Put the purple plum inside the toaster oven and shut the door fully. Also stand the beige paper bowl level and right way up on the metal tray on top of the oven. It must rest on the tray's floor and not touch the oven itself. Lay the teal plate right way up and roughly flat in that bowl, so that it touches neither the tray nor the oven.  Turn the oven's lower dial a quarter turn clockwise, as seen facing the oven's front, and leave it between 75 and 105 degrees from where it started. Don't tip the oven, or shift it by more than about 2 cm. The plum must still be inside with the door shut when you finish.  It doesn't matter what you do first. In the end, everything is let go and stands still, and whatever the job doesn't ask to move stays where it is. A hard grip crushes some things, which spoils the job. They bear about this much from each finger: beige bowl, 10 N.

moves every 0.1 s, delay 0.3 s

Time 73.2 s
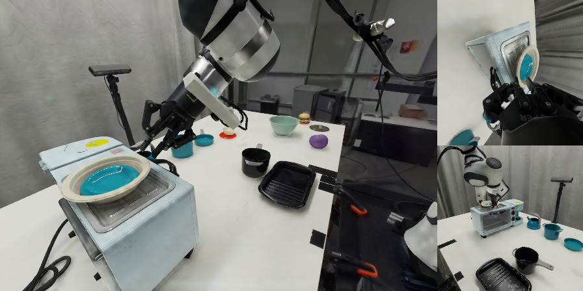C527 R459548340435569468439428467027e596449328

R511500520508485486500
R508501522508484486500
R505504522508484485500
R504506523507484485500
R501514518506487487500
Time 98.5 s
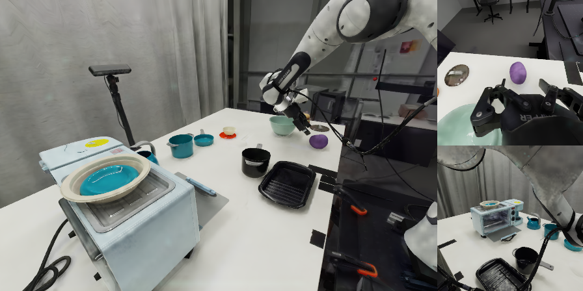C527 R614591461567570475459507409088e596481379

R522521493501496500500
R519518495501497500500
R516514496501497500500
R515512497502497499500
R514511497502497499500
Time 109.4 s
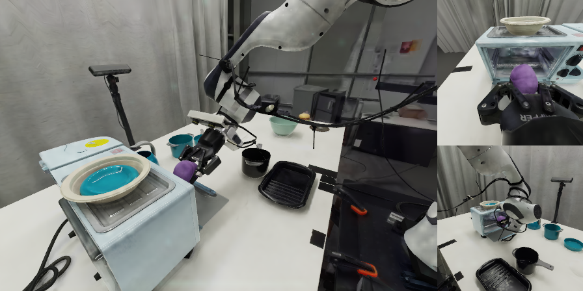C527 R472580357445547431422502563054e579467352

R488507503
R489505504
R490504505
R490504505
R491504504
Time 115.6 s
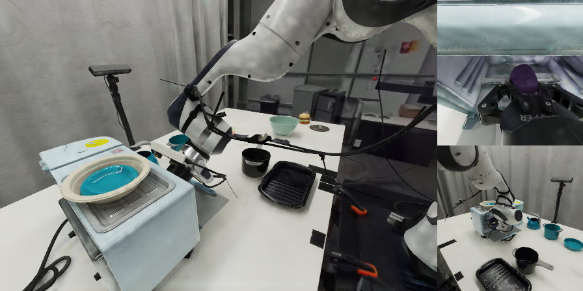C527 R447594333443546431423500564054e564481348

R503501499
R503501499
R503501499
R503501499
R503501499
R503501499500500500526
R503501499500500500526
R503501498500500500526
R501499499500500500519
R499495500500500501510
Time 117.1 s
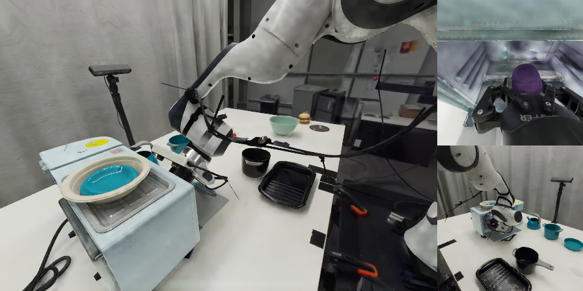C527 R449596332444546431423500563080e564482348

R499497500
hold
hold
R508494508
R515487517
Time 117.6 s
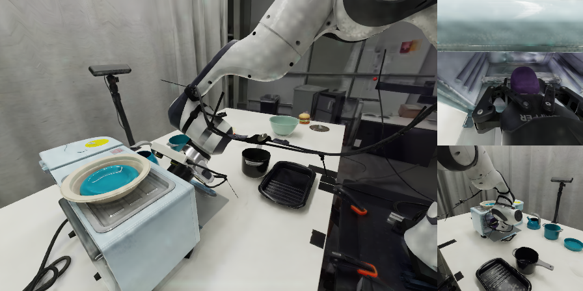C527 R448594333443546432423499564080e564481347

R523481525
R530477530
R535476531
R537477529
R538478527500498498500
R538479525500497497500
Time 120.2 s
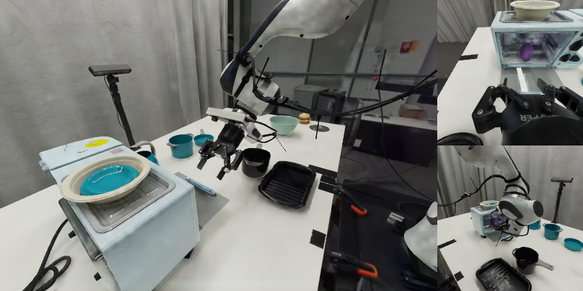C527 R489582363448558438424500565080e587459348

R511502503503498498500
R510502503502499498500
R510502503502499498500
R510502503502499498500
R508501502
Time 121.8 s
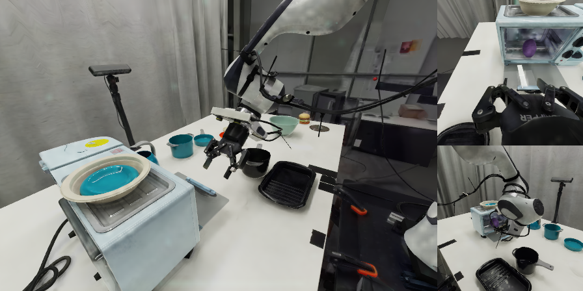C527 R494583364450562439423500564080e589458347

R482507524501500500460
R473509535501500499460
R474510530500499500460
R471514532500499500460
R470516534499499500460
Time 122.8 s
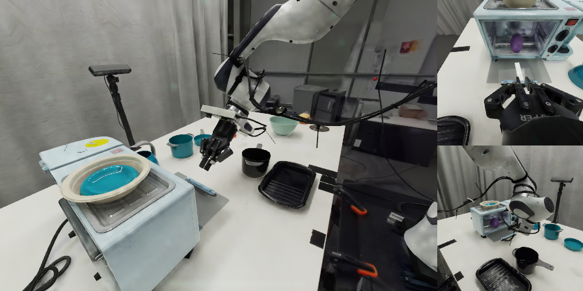C527 R484585378450564442424499565015e583465353

R473514529
R474524525499497499500
R474534521499497499500
R478532515499497499500
R479538509498497500500
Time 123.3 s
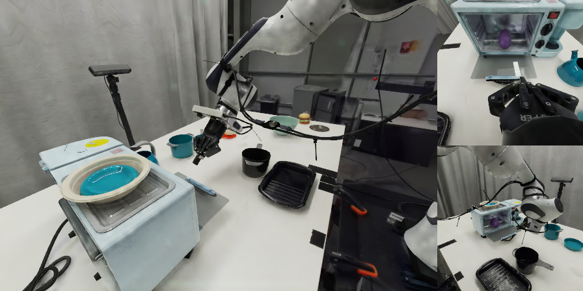C527 R476587388450565443424499565000e578473359

R482539504498497500500
R483536501498497500500
R482530495499497500500
R481523491
R480518488
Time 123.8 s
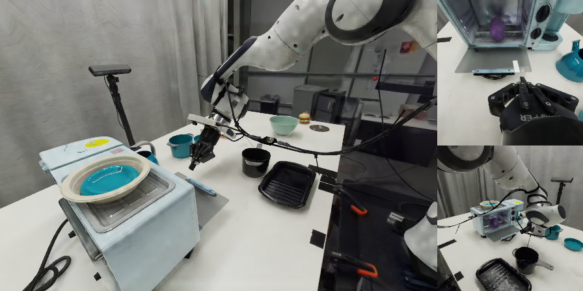C527 R471598394450565443424500565000e573484364

R483514491
R484513492
R486512493
R486512493
R486513492
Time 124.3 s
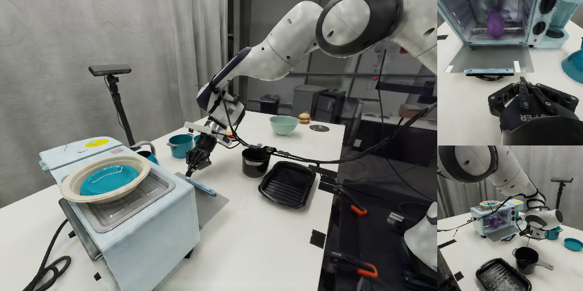C527 R467603391451565441423501564000e570490365

R486513492
R486513492
R487512494
R489511496
R490510498
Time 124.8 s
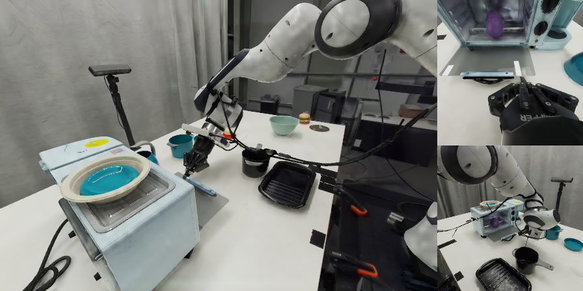C527 R465605389452565441423501564000e569491364

R491509498
R491509499
R491509498
R492508498
R494506499
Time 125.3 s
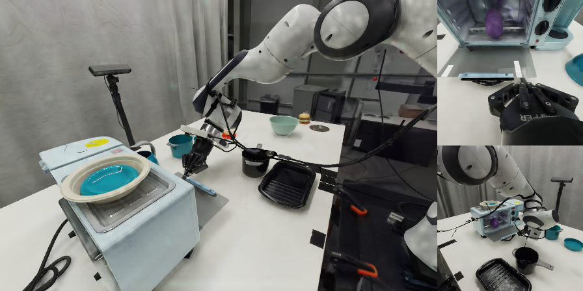C527 R464605388452565441423501564000e568491364

R497503501
R499500502
R501498502
R502497501
R502498499
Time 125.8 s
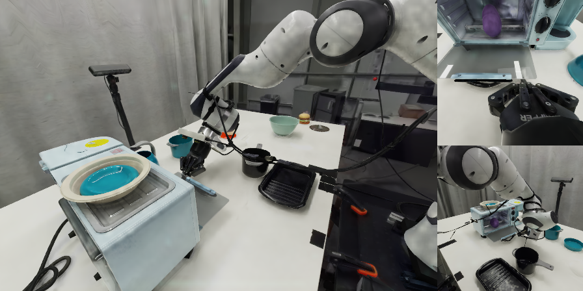C527 R462608387452565441423501563000e567494363

R502498498
R502498498
R502498498
R502498498
R502498498
R502498498
R502498499
R502499499
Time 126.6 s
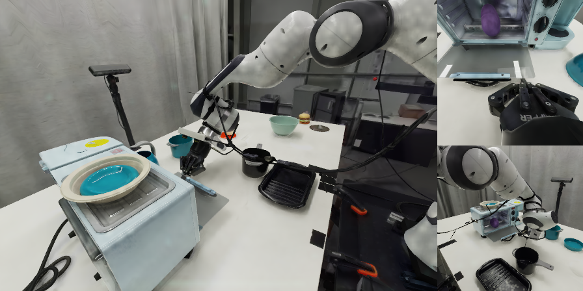C527 R462608388452565441423500564000e567494363

R502499499
R502499499
R502499499
R501499499
R500482497
R498466495
R496451492
R495443490
R493442485
R492445481
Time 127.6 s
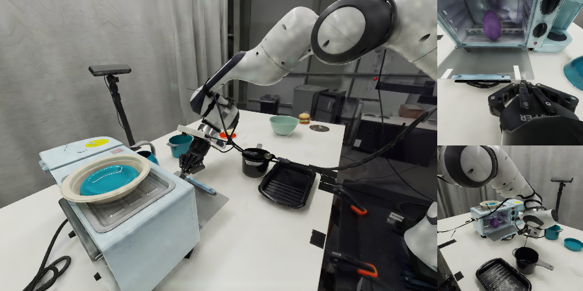C527 R461603388451564441423500563000e567492363

R489452475
R487458472
R485466470501500497500
R484472470501500497500
R484480473501500497500
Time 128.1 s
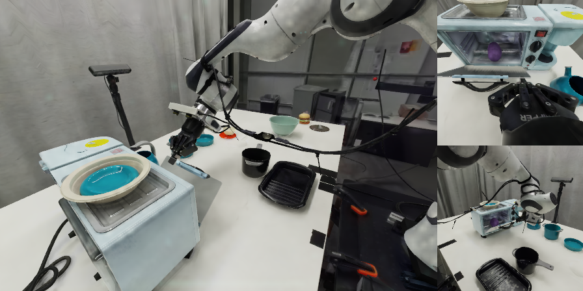C527 R456581383450563441423499564000e570481358

R485486476501500497500
R490494486502501497500
R490498489502501497500
R490499491503501498500
R489499491503501498500
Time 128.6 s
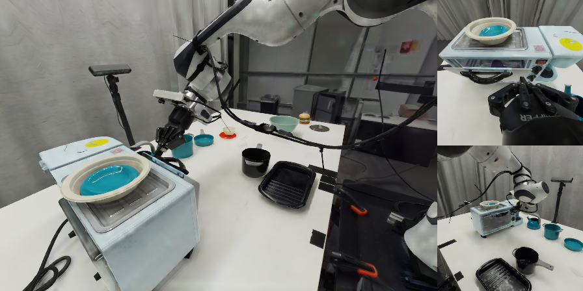C527 R449570371451562439422500563000e571476352

R490500494503501498500
R490501494503501498500
R490503496503501498500
R490504497503501498500
R489504497503502498500
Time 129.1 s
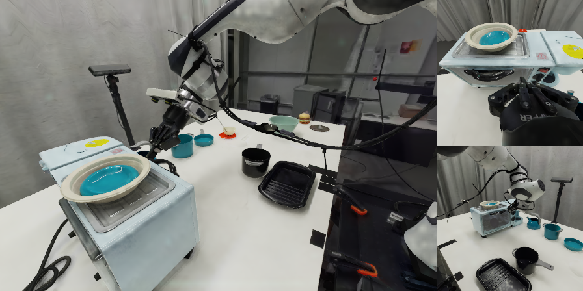C527 R446568367451562439422501563000e570475350

R489505497503502498500
R488505496503501498500
R490505498503501499500
R491505501503501499500
R492505503502501499500
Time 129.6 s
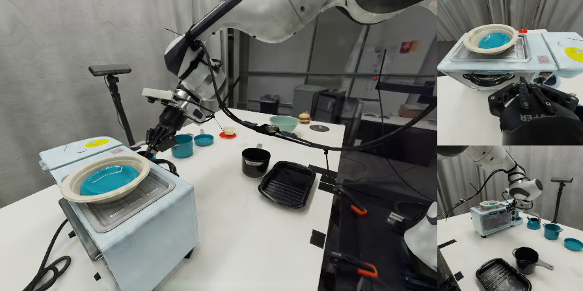C527 R445568364451562439422501563000e570475349

R493505504
R493505504
R493505504
R493504504
R494504503
R495503503
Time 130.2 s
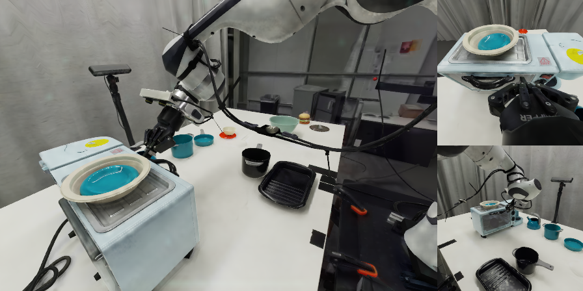C527 R444568363451563440422501563000e569475348

R497502503
R498501502
hold
hold
R501499499
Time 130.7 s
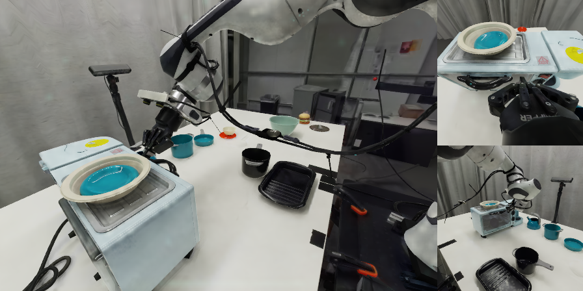C527 R442569364452564441423500564000e568476349

R502499499
R502499499
R502499499
R502499499
R502499499
R502499499
R502499499
R502499499
R502499499
R502499499
R502499499
R509500512500500500536
R515501526500500500536
R515507537498500502532
R513513543496500504524
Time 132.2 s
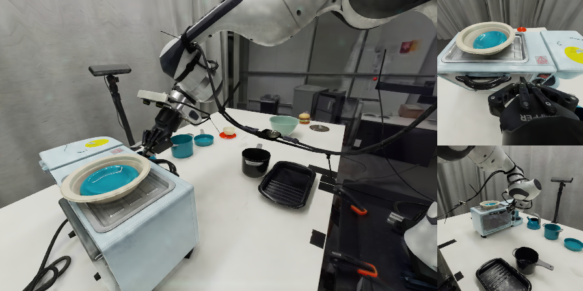C527 R442569364451564441423500564002e568477350

R500524538493499507515
R486531530490499510506
R478529519491500510500
R472528511492500510500
R471523506493500509500
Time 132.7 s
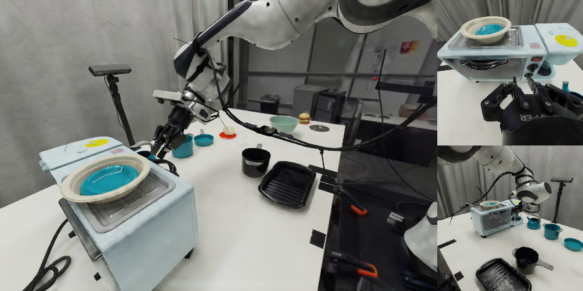C527 R448572376450561438423502564037e570480355

R472518504494500509500
R475514504495500508500
R479511502496500507500
R481508500497501506500
R483507498498501505500
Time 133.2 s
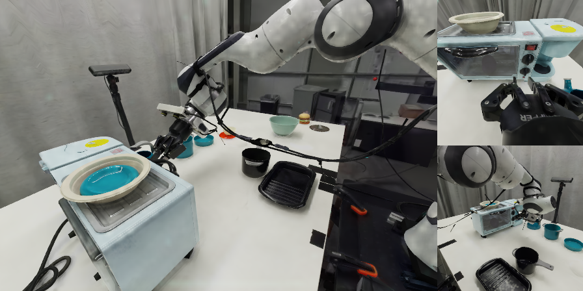C527 R444581379447552433423503563037e567493362

R484506496499501504500
R485507496500501504500
R484508496500501503500
R486508497500501503500
R487507498500501503500
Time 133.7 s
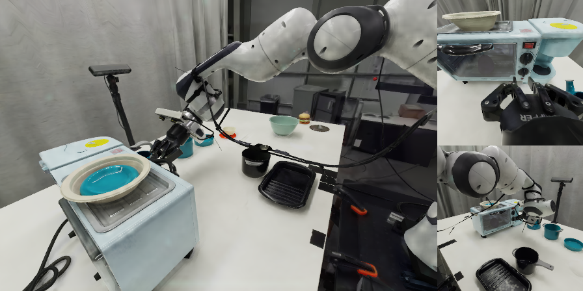C527 R441584379446549431422503563037e565498363

R488506499500501503500
R488505500501502503500
R489505500501502503500
R489505500501502503500
R490506501
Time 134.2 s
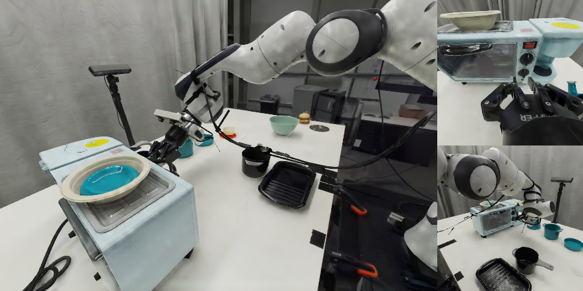C527 R440585377446548431422503563037e564499363

R493505501
R496504502
R499502502
R501500502
R501499502
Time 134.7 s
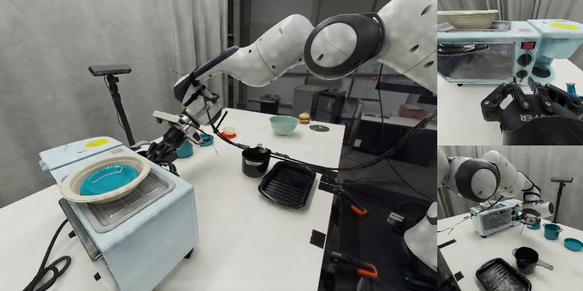C527 R437586377444547432423500564037e564501363

hold
hold
R501499499
R501499498
R501499499
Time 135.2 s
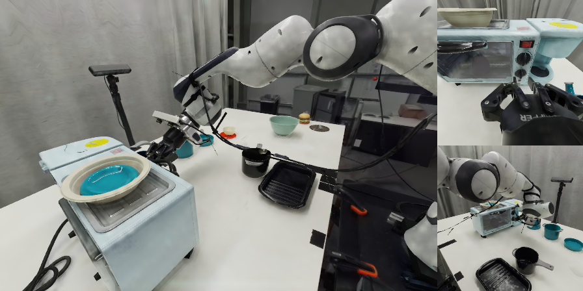C527 R436586378443547432423500564037e563502363

R501499499
R502499499
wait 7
R500501497
R497503494
R495504492
R493505491
R492507491
R492508493
R492508495
R491509496
R490509496
R490508497
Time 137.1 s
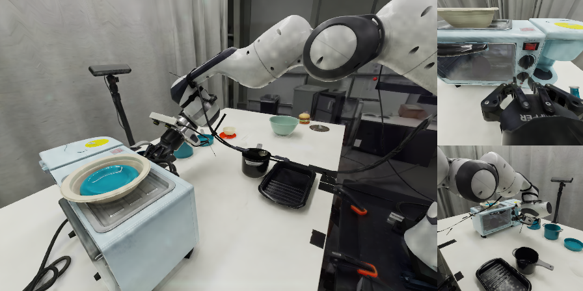C527 R435586375444547432422500563037e562502362

R491507498
R492505500
R492504502
R493504502
R493504502
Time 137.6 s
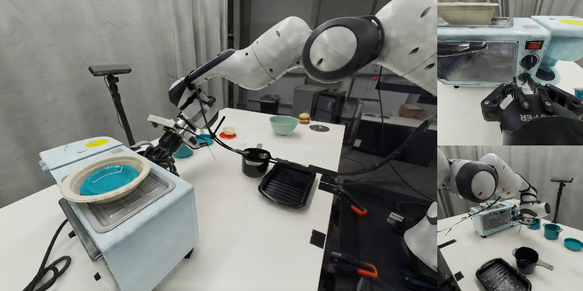C527 R434588372445548432422500563037e562502361

R493503502
R494502501
R495501502
R497500502
hold
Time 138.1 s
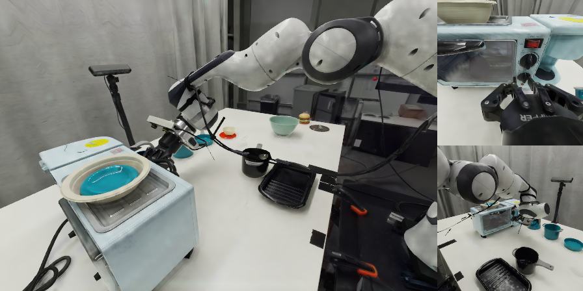C527 R434589372444548432423500564037e561503361

hold
hold
R502499499
R502500499
R502500499
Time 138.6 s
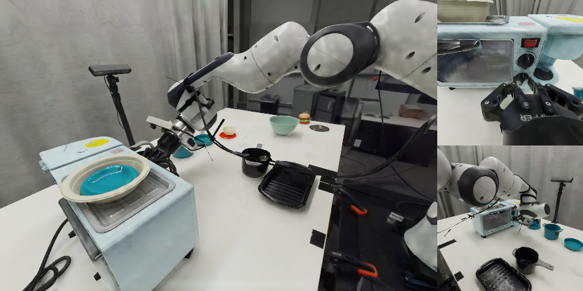C527 R432589373443547432423500564037e561505361

R502500499
R502500499
R502500499
R502500499
R502500500
R502500500
R502500500
R502500500
R502500499
R502500499
R502500499500499499463
R502500499500499499463
R502500499500499499467
R501500499500499500476
R500500499500499500486
R501500497500499500491
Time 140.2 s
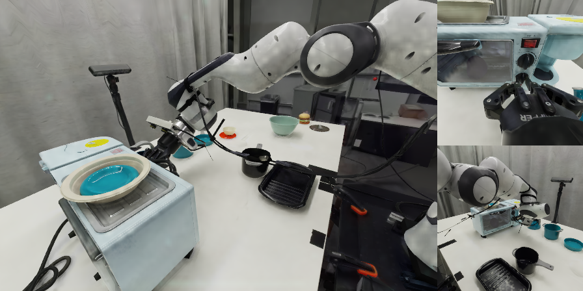C527 R432589373444547432423500564019e561505361

R501500497500499500491
R501500497500499500491
R501500497
R501500497
R501500497
R501500497
R501500497
R501500497
R501500497
R501500497
R501500497
R501500497
R501500497
R501500497
R501500497493504492491
R501500497487509485491
R501500497481515477491
R501500498477518472491
R501500498474521469491
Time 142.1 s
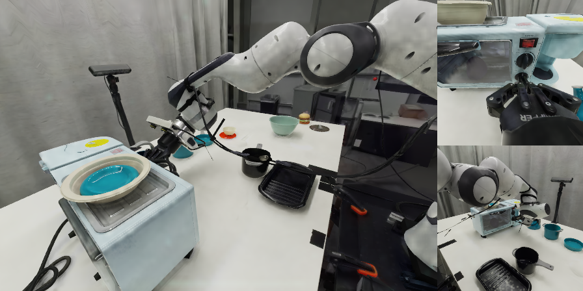C527 R432589373443547432425504566009e561505361

R500500498472522467491
R500500498471523465491
R499500498471524465491
R498500498472524465491
R498501498472523466490
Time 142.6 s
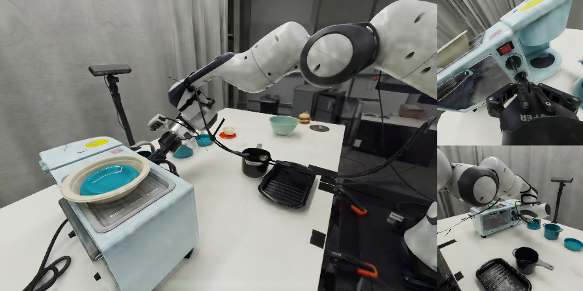C527 R433589373444547432452548573010e561505361

R498501498474522468490
R497501498476521470490
R497502498479519473490
R497502498481517475490
R497502497488512483490
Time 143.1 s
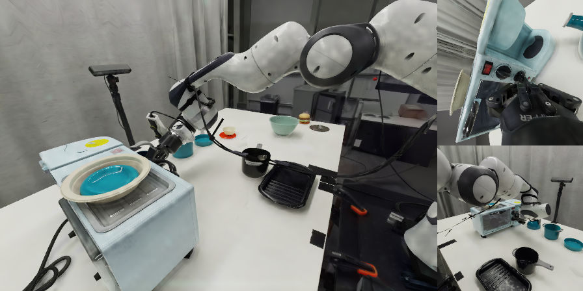C527 R433588373444546431500583556010e561505361

R497502497494507490491
R497503497498503495491
R497503497499502497491
R497503497
R497503497
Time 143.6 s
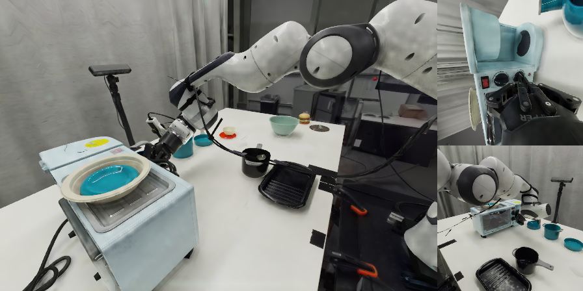C527 R433588374444546431528589537009e561505361

R497503497
R497503497
R497503497
R497503497
R497503497
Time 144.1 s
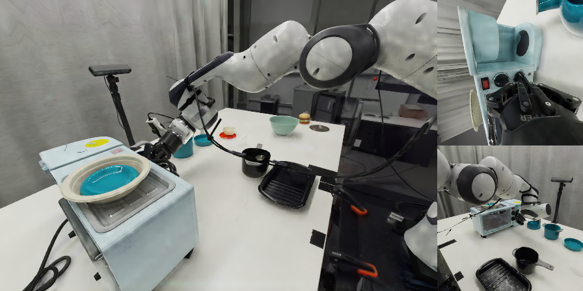C527 R433588374444546431530589535009e560505360

R499500499501500500515
R501498501501500500515
R502498502501500500515
R502496502501500501506
R505492506
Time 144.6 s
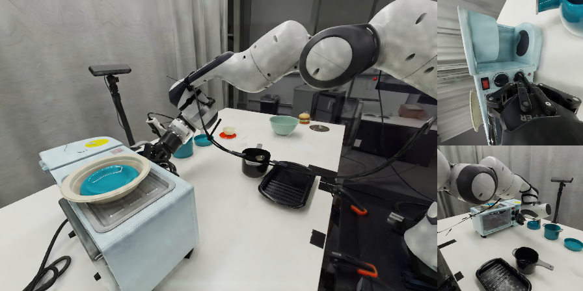C527 R433588374444546431530589535014e560505360

R509489511
R515483518
R521478525
R528470526
R534465524
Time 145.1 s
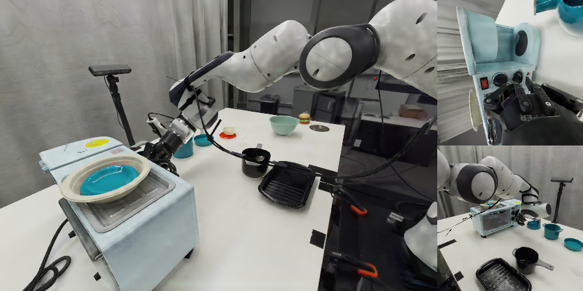C527 R434588375445547432531588536024e561504360

R539458514500500501540
R542454504501499501540
R544452496502499501540
R545451491502498502540
R537464491502498502540
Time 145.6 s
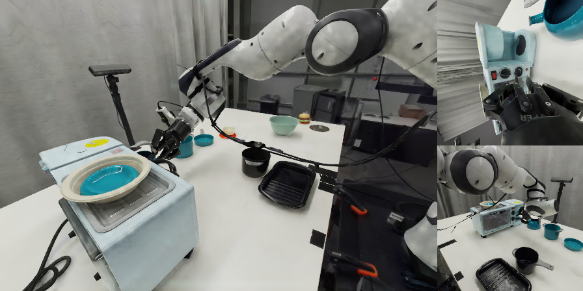C527 R442579383444546432532589534031e565496362

R528478493502499502534
R519491496502499501525
R513498497502499501517
R509500499502499502508
R507499501503499502500
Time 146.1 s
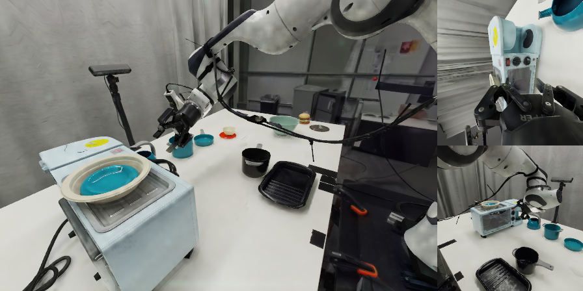C527 R451565382444546432532589534076e572481359

R505498502503499502500
R503496503
R500497502
hold
R498501499
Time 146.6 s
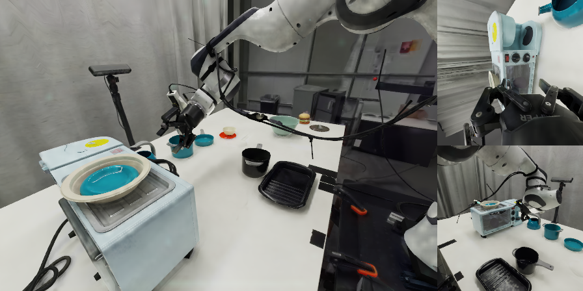C527 R454566381444547431530588535088e573479359

R498502499
R499502500
hold
hold
hold
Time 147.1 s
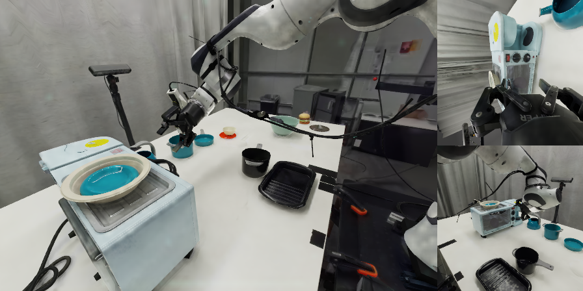C527 R454565381444547432530588537088e574478359

hold
hold
hold
hold
hold
hold
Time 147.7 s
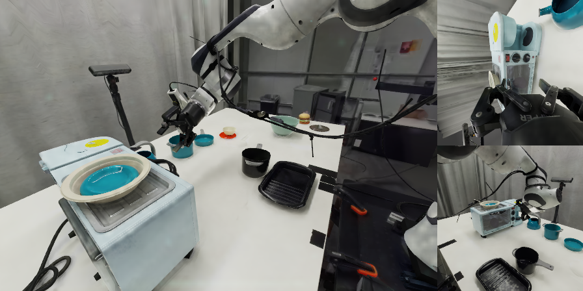C527 R454565381444547432530588537088e574478359

hold
hold
hold
hold
hold
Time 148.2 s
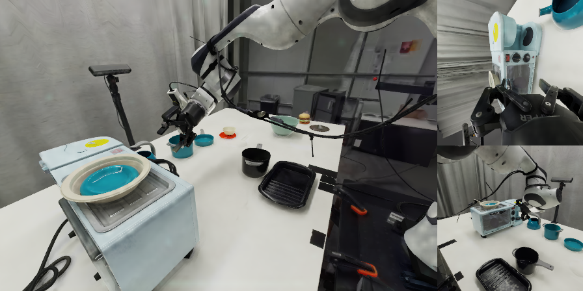C527 R454565381444547432530588537088e574478359

hold
hold
hold
hold
hold
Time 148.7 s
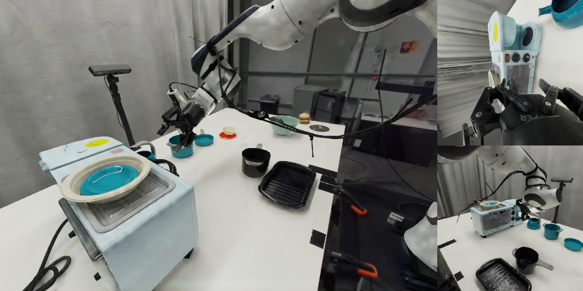C527 R454565381444547432530588536088e574478359

done
